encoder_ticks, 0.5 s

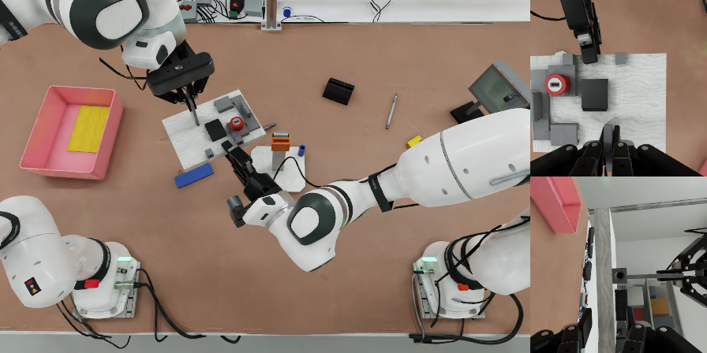R joints 28 16 56 -130 -129 112 53, 247 124 322, 79 61 -6, 8 0 100, 41. L joints -57 -16 13 -116 -5 97 110, 323 204 408, -16 -8 -98, -45 89 0, 8. Camera -96 30 1036, 36 0 -93, 0 -100 0
2368,2227,2683,574,580,3324,2653,41,1403,1867,2197,730,1988,3149,3305,8

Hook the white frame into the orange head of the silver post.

2376,2255,2669,594,565,3322,2629,41,1403,1867,2197,730,1988,3149,3305,0
